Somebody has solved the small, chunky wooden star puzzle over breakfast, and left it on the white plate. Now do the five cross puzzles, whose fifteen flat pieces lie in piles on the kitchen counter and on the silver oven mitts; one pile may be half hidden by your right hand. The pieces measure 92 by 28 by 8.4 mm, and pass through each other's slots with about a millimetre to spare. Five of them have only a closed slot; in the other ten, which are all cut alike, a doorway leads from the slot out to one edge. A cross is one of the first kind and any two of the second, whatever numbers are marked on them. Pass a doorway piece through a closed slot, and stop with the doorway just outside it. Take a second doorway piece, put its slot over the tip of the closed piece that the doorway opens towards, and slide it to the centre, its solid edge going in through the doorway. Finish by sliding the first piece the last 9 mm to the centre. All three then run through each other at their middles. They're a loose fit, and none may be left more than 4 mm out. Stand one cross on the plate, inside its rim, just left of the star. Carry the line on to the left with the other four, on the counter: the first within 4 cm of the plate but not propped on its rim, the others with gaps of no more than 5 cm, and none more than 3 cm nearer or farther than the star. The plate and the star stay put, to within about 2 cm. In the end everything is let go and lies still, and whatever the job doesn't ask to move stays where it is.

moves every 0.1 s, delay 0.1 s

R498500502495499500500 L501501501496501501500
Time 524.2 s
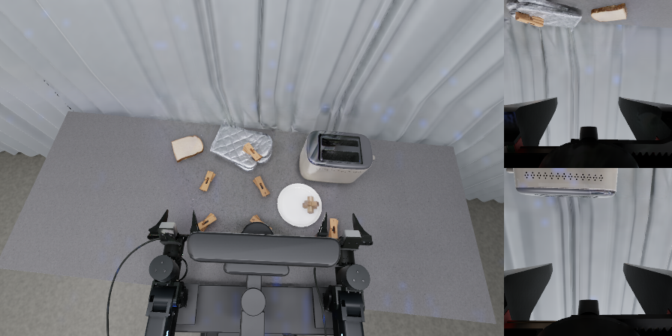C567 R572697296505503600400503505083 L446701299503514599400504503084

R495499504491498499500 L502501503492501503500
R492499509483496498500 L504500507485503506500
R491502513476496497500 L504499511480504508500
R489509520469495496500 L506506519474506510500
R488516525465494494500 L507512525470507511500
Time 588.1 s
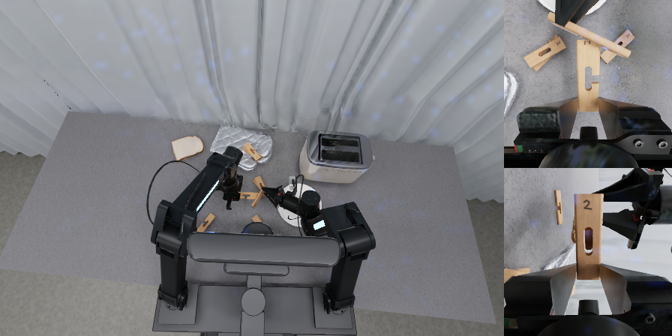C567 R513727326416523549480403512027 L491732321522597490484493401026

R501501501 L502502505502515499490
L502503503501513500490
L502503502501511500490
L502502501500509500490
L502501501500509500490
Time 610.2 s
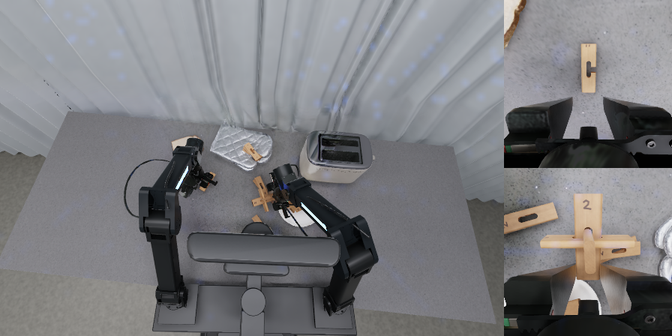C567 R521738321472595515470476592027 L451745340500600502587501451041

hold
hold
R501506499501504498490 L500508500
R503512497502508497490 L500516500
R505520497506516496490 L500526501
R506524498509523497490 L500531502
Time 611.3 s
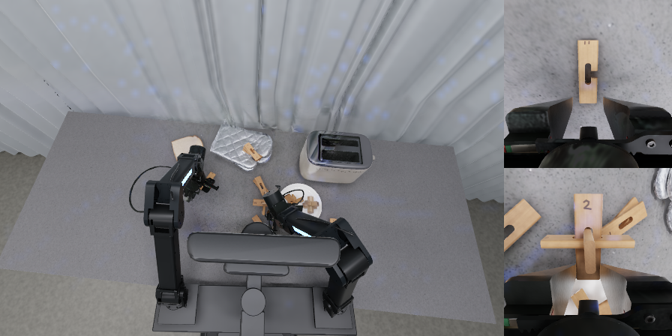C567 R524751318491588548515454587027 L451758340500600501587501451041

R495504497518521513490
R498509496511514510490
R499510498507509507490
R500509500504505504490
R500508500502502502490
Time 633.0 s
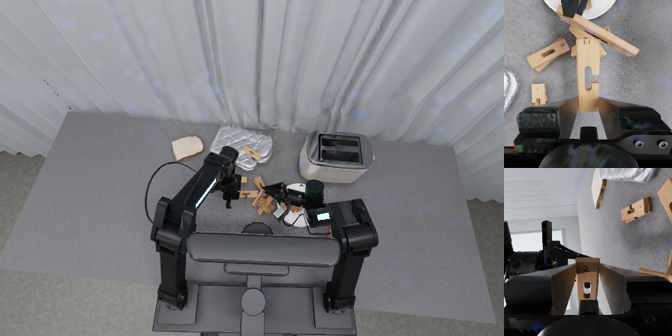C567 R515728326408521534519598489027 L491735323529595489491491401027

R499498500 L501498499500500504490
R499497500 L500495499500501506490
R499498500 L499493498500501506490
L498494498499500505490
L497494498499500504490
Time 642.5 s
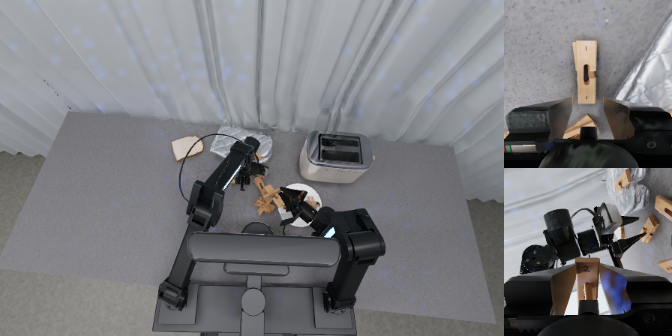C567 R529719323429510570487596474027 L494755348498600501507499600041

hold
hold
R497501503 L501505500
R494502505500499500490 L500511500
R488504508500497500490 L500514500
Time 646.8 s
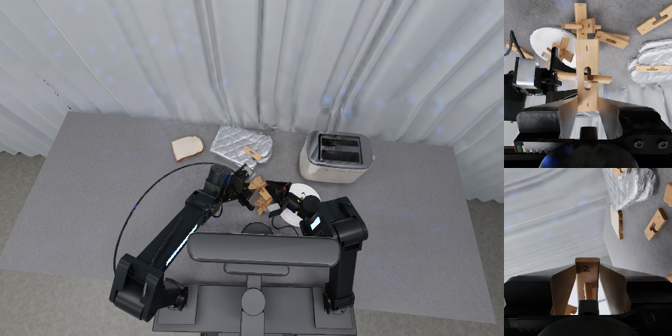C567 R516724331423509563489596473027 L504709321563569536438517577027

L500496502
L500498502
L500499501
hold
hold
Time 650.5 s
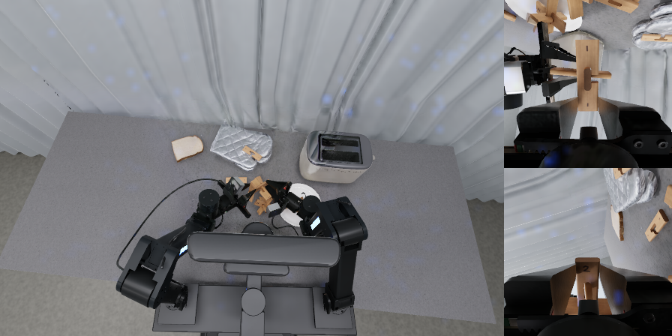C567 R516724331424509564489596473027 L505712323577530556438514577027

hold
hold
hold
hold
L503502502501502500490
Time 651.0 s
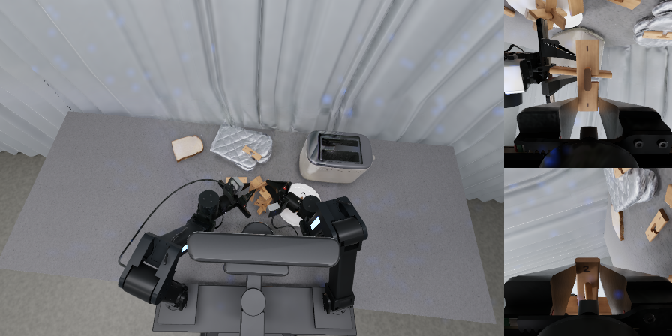C567 R516724331423509564489596473027 L505712323577528557438515577027

L506502504502504499490
L508502505501505498490
L508502504501506498490
L507502504500504499490
L506502503
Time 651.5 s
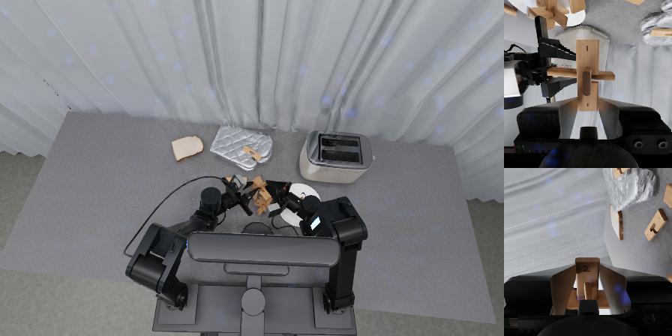C567 R516724331423509564489596473027 L508713325581525553442515580027

L506502503
L506502504
L506502505500497501490
L506502506501495502490
L505502506501495501490
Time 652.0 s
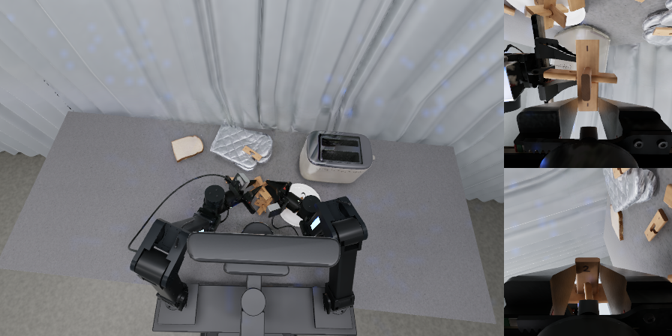C567 R516724331423509564489596473027 L511714327580526554441515580027

L504502506500495501490
L504501504500497501490
L502501503
hold
hold
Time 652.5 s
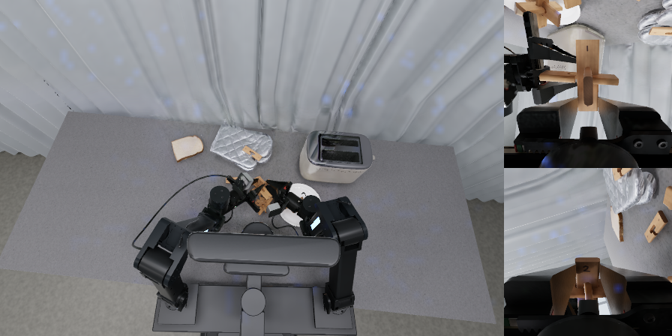C567 R517724332424509564489596473027 L512714329577526558438513577027

hold
L500501501500500500516
L500501500500500500516
L499500499500500500511
R502499502 L499501498
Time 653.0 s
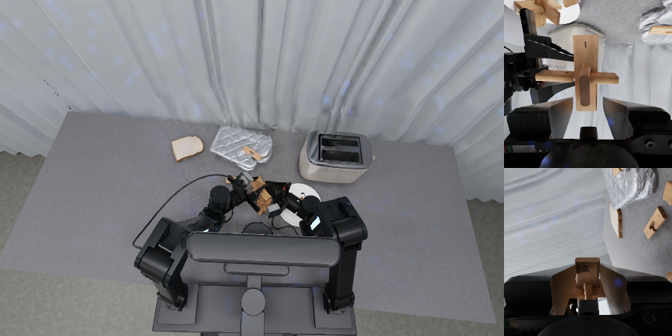C567 R516724331423509563489596473027 L513714329577526558438513577040

R502499502 L497500496
R502499502 L494499495
R502499502 L491497492
L487496489
R500502504498500499490 L482493499496497499500
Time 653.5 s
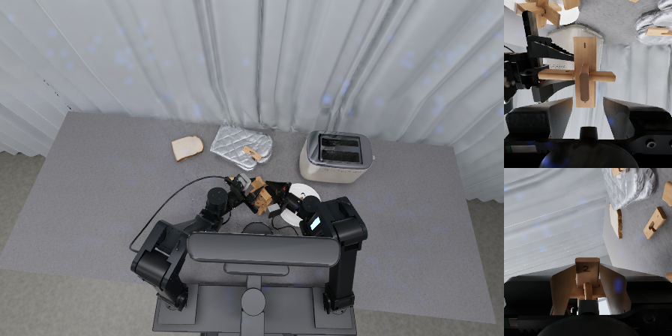C567 R516724331423509563489596472027 L510713327576526559437513576041

R498504507496500498490 L477492510492493499500
R496508513491501497490 L476493532485486497500
R495511516488502496490 L478496547479482496500
R494515517484503495490 L479504555474478497500
R494517517482503494490 L481514554469477497500
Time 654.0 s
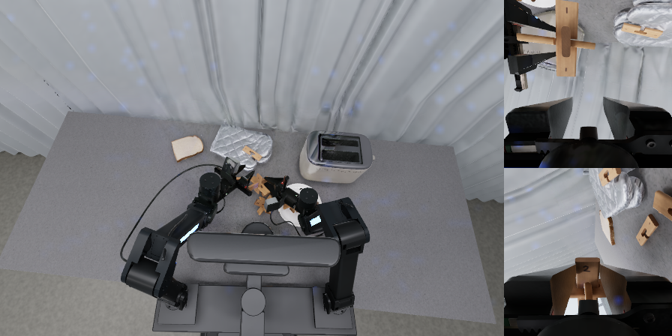C567 R515728336425520563492592462027 L501707342566534567425527560041

R494516515481503493490 L487529545465476499500
R495514512480503493490 L491540536463476500500
R496511507480503492490 L495551521462476503500
R497509503480503492490 L499555511462477506500
R498506498481503491490 L498554500464477509500
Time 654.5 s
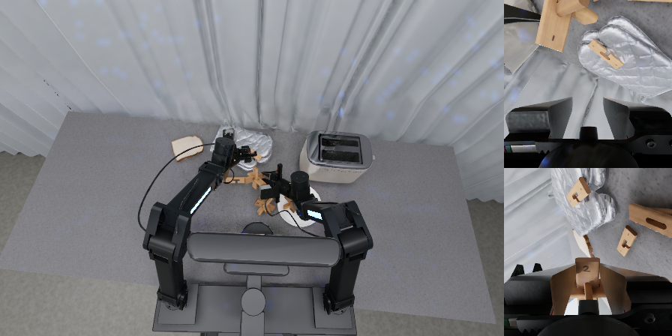C567 R513733343432546557499577437027 L498720363539569561410544508041

R500503495481502491490 L493553492466476511500
R502499491481502491490 L487545486470476514500
R503496488481502491490 L484537482473477516500
R504493483481502490490 L482526481478481515500
R505490480482501490490 L481519480482484514500
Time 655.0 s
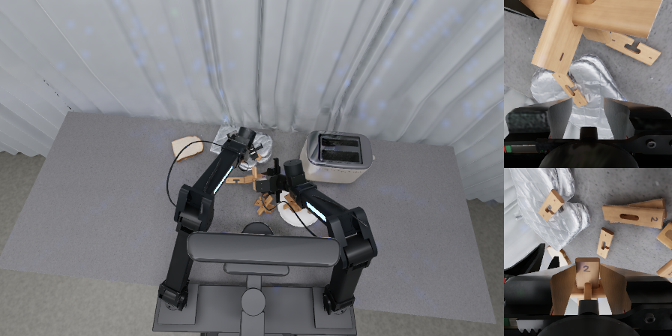C567 R514733340443570543506556417027 L496739363506595532410519461041

R507487477483501490490 L483512483488488511500
R508486476484501490490 L485509486491491509500
R507486477486500492490 L490506492495495506500
R507487479488500493490 L494505494496497504500
R505490484491500496490 L496503495498499502500
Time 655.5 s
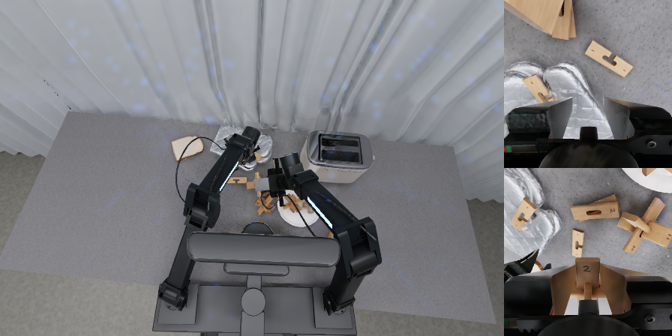C567 R517727331456586525512533406027 L491742359491598519416502447041

R503491488494500497490 L496503495
R500494494497500499490 L497503496
R498495498 L498500498
R497496500 L498499499
R497496500 L498500498
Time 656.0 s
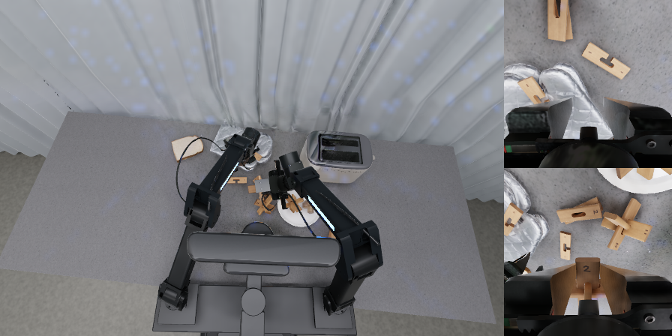C567 R519725327460590519513525404027 L490743358489598518416501446041

R497496500
R498497500
R498498500
R498498500
hold
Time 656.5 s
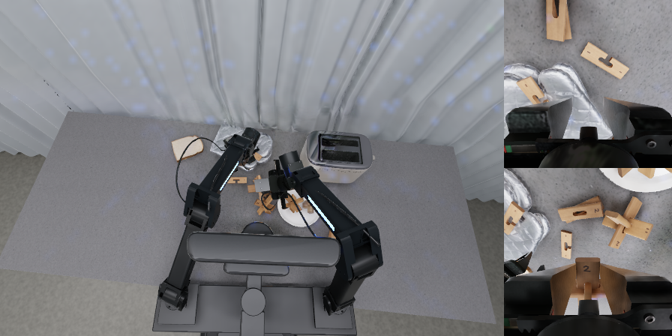C567 R519724328460590519513526404027 L490743358489598517416500446041

hold
hold
hold
R504503503501502500490
R508507507501504500490
R512515514503508501490
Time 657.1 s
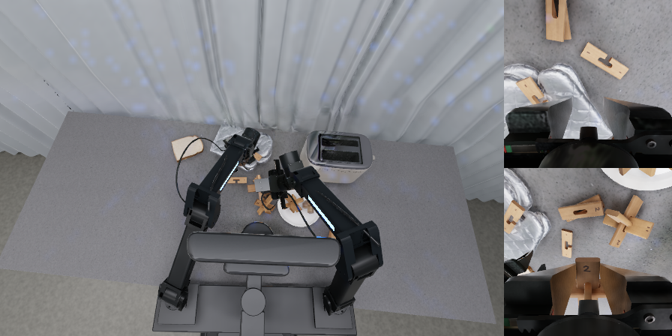C567 R519724328459589519512526404027 L490743357489598517416500446041

R514522518505512502490
R496524512507509507490
R478521506509504510490
R462515497509499512490
R454511489509495512490
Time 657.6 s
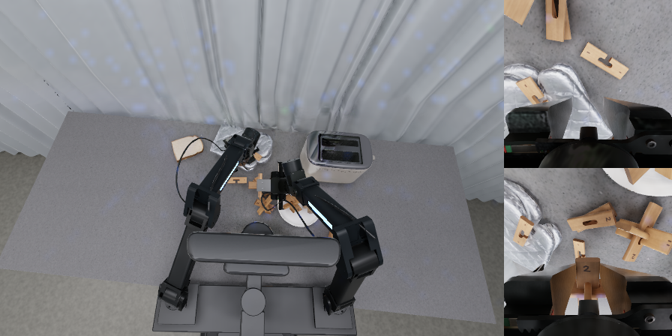C567 R517733331454583532498535406027 L490743357489598517416500446041

R455512485509494509490
R458515485510495507490
R467523489512499503490
R474529493515503499490
R486530500515507496490
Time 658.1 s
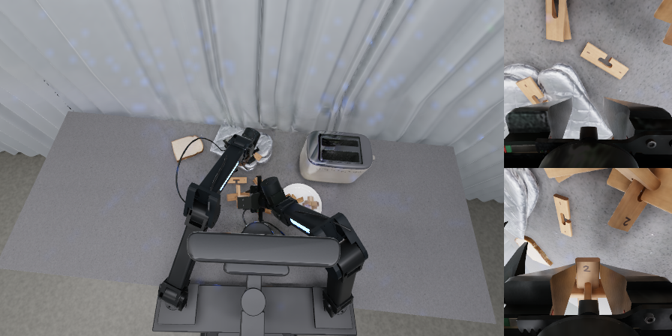C567 R497741323443572538503549413027 L490743357489598517416500446041

R495528505514509495490
R502523508510508496490
R504519507507506497490
R504514505504504499490
R503511503502503500490
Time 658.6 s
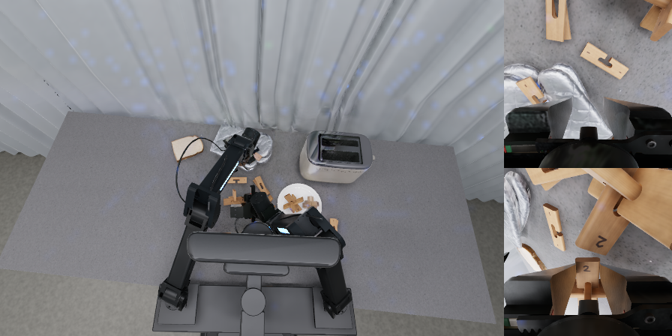C567 R494753323450569553501561421027 L490743357489598517416500446041

R503509502
R503508502
R503506502
R504504502
R504502502501502499514 L507501498500501500500
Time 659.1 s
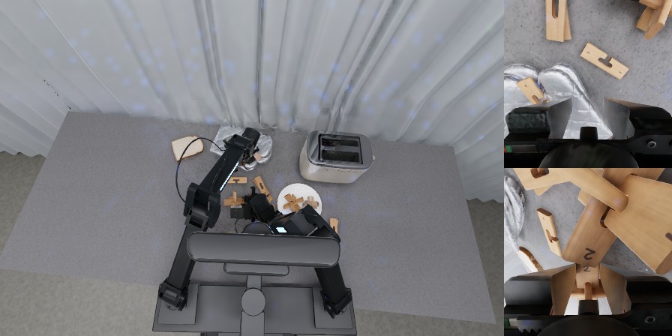C567 R494756323450569553500561421027 L490743357489598517416500446041

R504502501501502499512 L513502496499503500500
R504502501501502499507 L527506490499506500500
R505502500 L535511486499508500500
R505499498 L541516481499509500500
R505497497 L542517480500509499500
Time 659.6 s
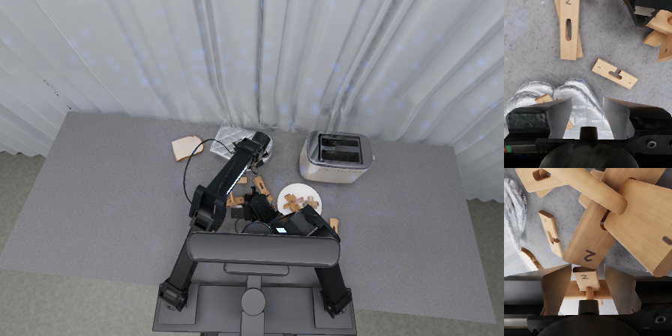C567 R495756323451569554499562421038 L500744353490598518412500453041

R507492495 L530523486500507499500
R509490493 L518528493500504500500
R511488491 L507525498
R512486489 L502521499
R520480491499502498500 L501511501
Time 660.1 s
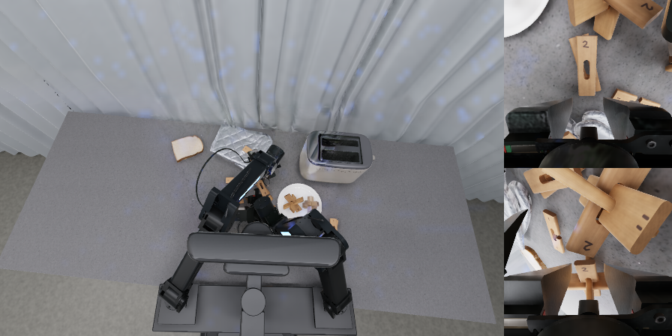C567 R498752320451568555499562422038 L511753347492598518408500461041

R528476494497504497500 L500507501
R544475502493508495500 L499505500
R555477506490512492500 L500504500
R565485504485515489500 L500504500
R568491500483516488500 L500504500
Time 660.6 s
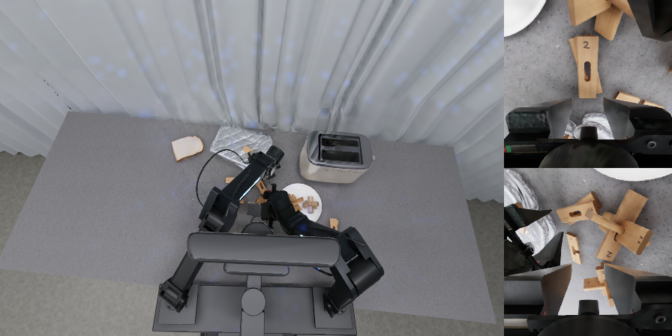C567 R516739321463575554491555417038 L511755347492598519408500461041

R572498493480517488500 L500503500
R572502486478517488500
R569501478477517489500
R567498472476517490500
R561492466477516492500
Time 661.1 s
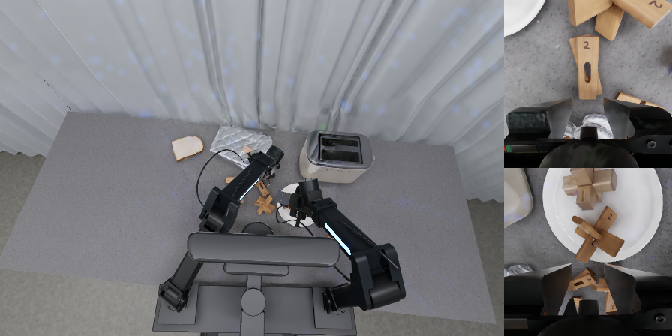C567 R548736316489594534472530409038 L511755347492598519408500461041

R556488462477516494500
R543487464481513496500
R534486467484510497500
R522488474488507498500
R515490480491505498500
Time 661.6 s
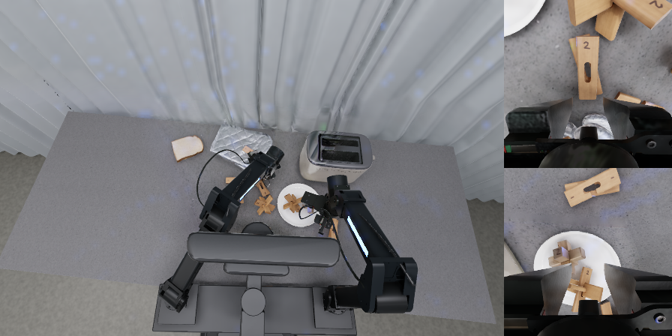C567 R570731302500600507452506412038 L511755347492598519408500461041

R507495488495502499500
R503497494
R501498497
R501498497
R501498497
R501498497
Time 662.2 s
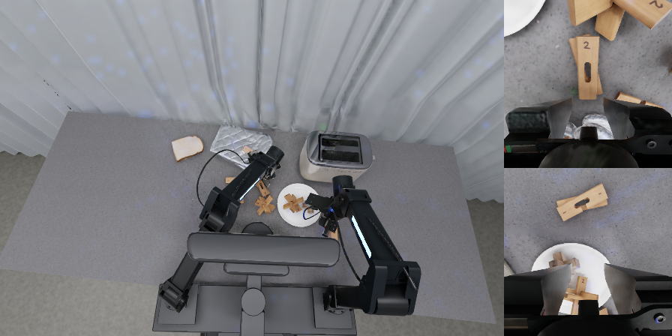C567 R572729299501600501449502414038 L511755347492598519408500461041

R501499498
hold
hold
hold
L500506500
L500511500
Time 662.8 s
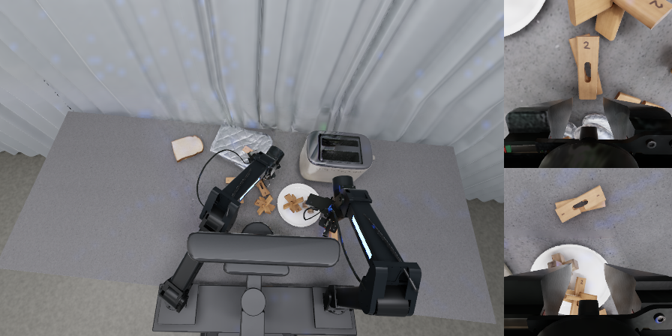C567 R572729298501600501449501414038 L511756348492598519408500461041

L500514500
L500513500
L501509500
L501505500
L500502500
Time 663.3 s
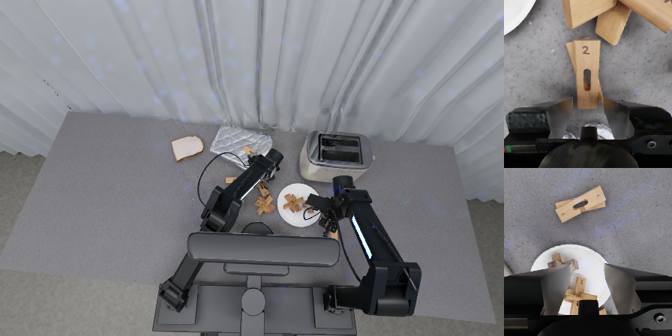C567 R572729298501600501449501414038 L511761347492598518408500461041

L500501500
hold
hold
L500500501500501499474
L500500501500501499474
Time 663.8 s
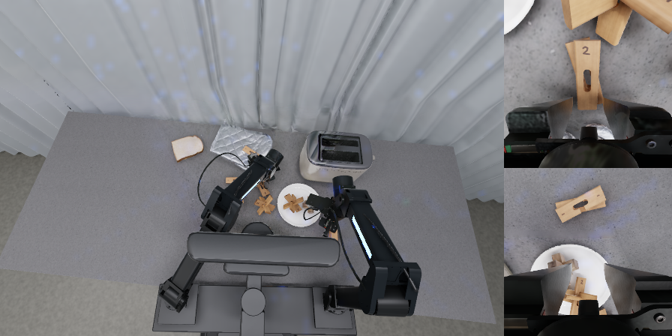C567 R572729298501600501449501414038 L511761347492598519408500461036

L501500500500501499486
L501499500500500500490
L501499500500500500490
L500499500500500500490
L500498500
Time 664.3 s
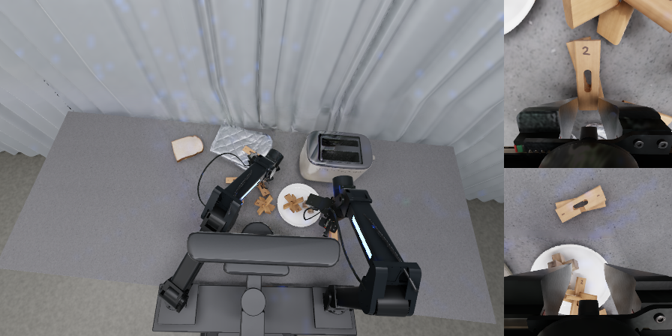C567 R572729298501600501449501414038 L511761348492598519408500461027

L501495500
R496499507500506501500 L503488503
R492498514501512502500 L504483505
R482498526501523504500 L502480506500496494490
R475499534500532506500 L500480504499493488490
